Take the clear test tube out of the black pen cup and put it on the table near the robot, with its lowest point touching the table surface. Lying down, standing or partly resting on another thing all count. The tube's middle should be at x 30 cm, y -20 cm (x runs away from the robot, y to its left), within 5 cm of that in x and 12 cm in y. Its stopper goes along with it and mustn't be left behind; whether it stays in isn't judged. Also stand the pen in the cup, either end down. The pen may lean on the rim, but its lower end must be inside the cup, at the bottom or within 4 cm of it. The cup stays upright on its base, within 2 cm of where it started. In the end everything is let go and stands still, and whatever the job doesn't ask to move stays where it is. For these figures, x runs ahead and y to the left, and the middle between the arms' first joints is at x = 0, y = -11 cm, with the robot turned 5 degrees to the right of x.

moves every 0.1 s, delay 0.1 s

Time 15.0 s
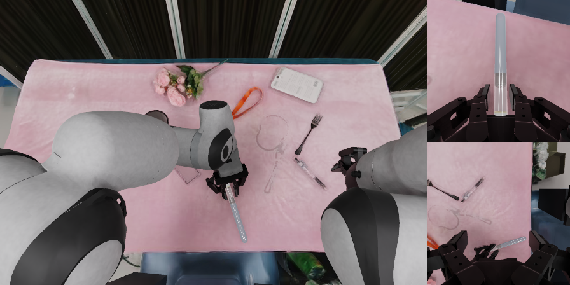C570 R565639270501600504493504400085e556559149 L514714280517584448405500470032e451575251

L500501500499500500505
hold
hold
hold
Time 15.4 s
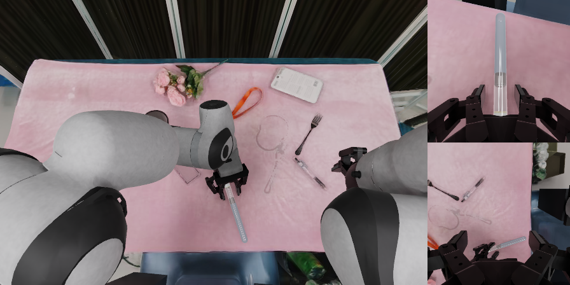C570 R565639270501600504493504400085e556559149 L514714280517583447405500470042e451575251

hold
L500496501
L500492501
L502483504
L505478506500498500500
L517476512498496499500
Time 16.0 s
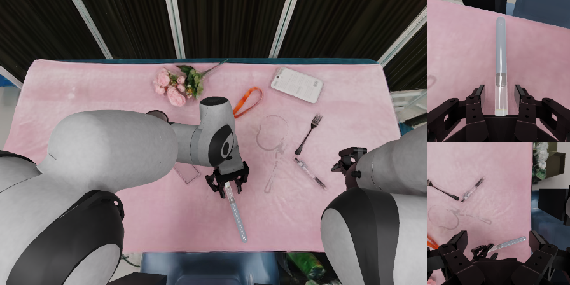C570 R565639270501600504493504400085e556559149 L515710282517583447405500469042e451574250

L527479516497494498500
L542488522496492497500
L550495524495490497500
L556499525495489497506
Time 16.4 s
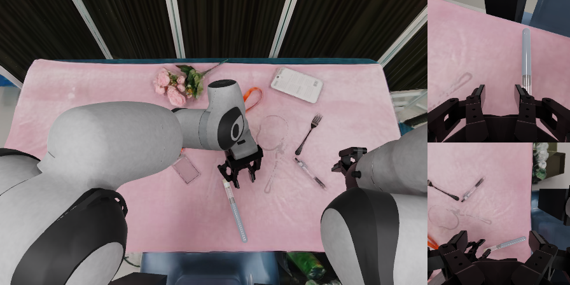C570 R565639270501600504493504400085e556559149 L525703288523581446408501462042e452575251

L556498527495489497506
L556497527495489497505
L555498527494490497500
L552505525495491498500
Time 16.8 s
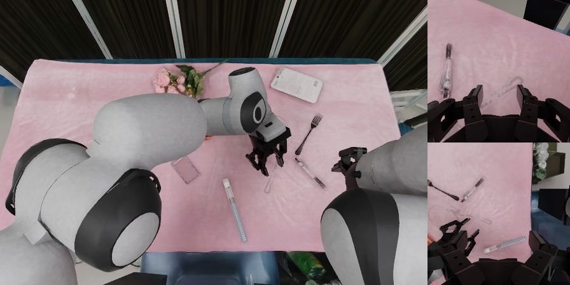C570 R565639270501600504493504400085e556559149 L551702300537575446417501445049e460590260

L549509524496492498500
L539512518497494499500
L530513515498496499500
L516510510
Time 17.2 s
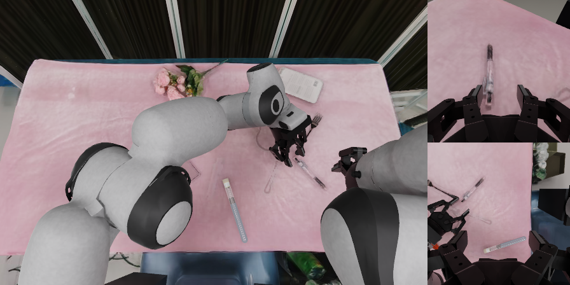C570 R565639270501600504493504400085e556559149 L569707309545571446423500436049e468606265

L510507507500498500500
L504502502
L502500501
hold
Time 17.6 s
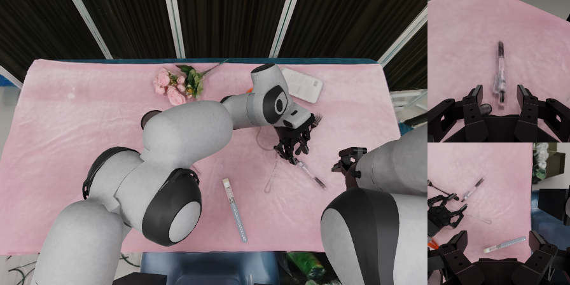C570 R565639270501600504493504400085e556559149 L573709311546571447424500435049e471612265

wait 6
L503503496
L505505492
L509511486500499500495
L511514484500499499495
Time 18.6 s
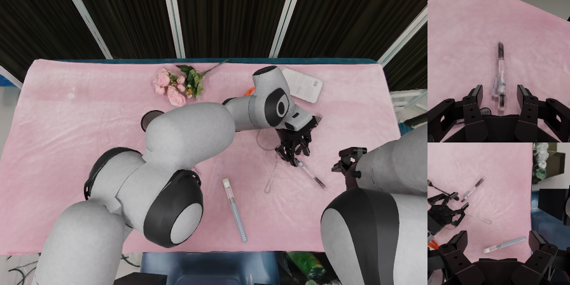C570 R565639270501600504493504400085e556559149 L574711309546571447424500434048e471612265

L508511489500499499495
L504506496
L500501501500500500460
L500500500499500500460
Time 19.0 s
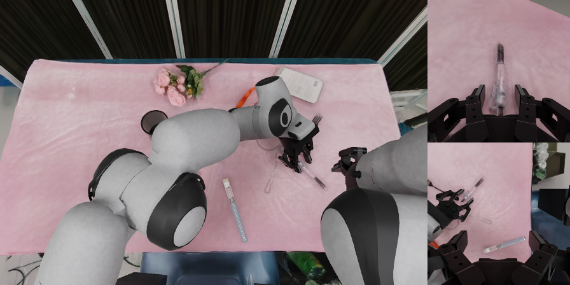C570 R565639270501600504493504400085e556559149 L577715305547571447425500433040e473612264

L500501499499500500461
L501501500500500500472
L501501500500500500481
L501502500500500500485
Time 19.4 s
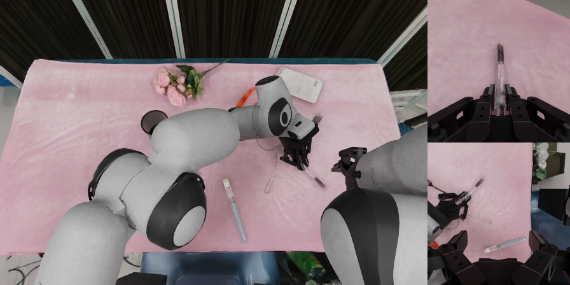C570 R565639270501600504493504400085e556559149 L577715305547571447425499433015e473612264

L500502500500500500485
L500501500500500500485
L500497500
L500493500501500501490
L493481502504499504490
L486472503506498507490
